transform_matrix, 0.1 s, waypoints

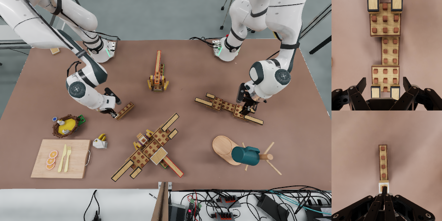R 543 -324 109, -5 5 -100, 69 72 0, 1. L 501 521 92, 1 1 -100, -93 37 -1, 89. Camera 827 28 939, -34 -2 -94, 0 100 -2
right matrix: -0.718 0.694 -0.051 0.543 0.692 0.720 0.046 -0.324 0.069 -0.002 -0.998 0.109; gripper: 0.001
left matrix: -0.367 -0.930 0.011 0.501 -0.930 0.367 0.010 0.521 -0.014 -0.006 -1.000 0.092; gripper: 0.089

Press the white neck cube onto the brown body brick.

right matrix: -0.722 0.692 -0.003 0.541 0.692 0.722 0.006 -0.332 0.006 0.003 -1.000 0.112; gripper: 0.000
left matrix: -0.363 -0.932 0.005 0.501 -0.932 0.363 0.018 0.521 -0.019 0.002 -1.000 0.092; gripper: 0.090
